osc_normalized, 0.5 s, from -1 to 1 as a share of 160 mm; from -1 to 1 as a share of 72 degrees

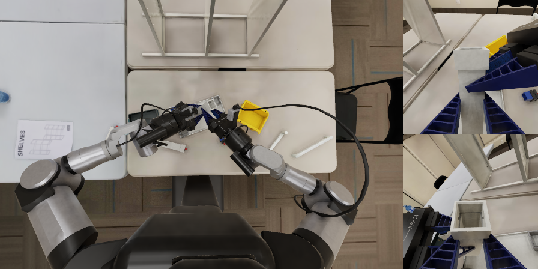R 427 -43 206, 75 61 -25, 42 -73 -54, 34. L 422 -26 187, 43 -78 -45, -89 -43 -11, 34. Camera 299 0 849, 2 -4 -100, 0 -100 4

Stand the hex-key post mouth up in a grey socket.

[0.000, 0.000, 0.000, 0.000, 0.000, 0.000, 1.00, 0.000, 0.000, 0.000, 0.000, 0.000, 0.000, 0.00]
